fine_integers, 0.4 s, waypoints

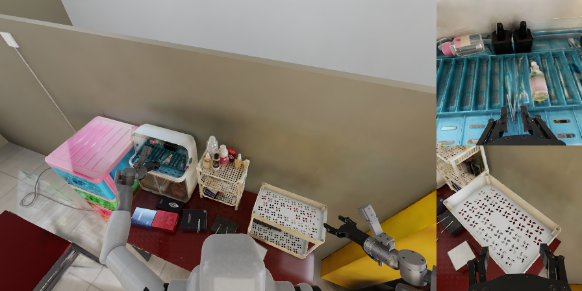R 263 -428 481, 74 33 -58, 41 -91 0, 72. L 672 417 318, 80 -25 -55, -31 -95 0, 19. Camera -63 48 1273, 68 0 -73, 2 -100 1
26298,-42777,48108,-25789,-5561,-13288,7240,67193,41657,31758,26117,-4104,14095,1948

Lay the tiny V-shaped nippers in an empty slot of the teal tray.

26298,-42777,48108,-25789,-5561,-13288,7240,67318,41835,31054,26167,-4062,14042,612
